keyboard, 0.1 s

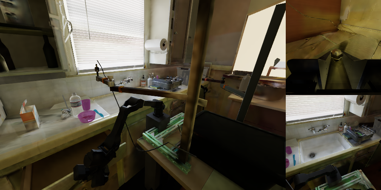R -299 615 383, -67 72 -18, -57 -65 -50, 24. Camera 643, 0 35 94, 100 -1 0

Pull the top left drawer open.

> d1 s2 x12
